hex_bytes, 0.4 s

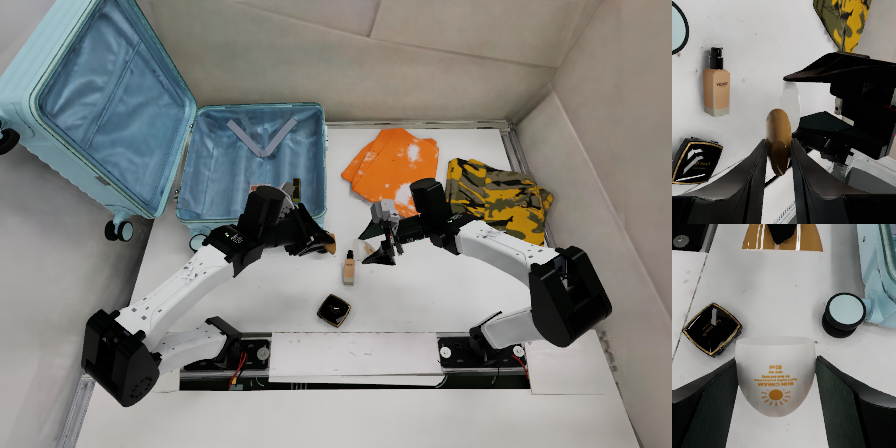R 65 787 410, -94 33 -11, -12 -1 99, 61. L -30 741 408, 68 58 46, 63 -78 5, 20. Camera 927, -1 85 52, 100 1 0

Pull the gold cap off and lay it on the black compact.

69D5C175D92E5AA71C80E619708886A5A71CABFEF4
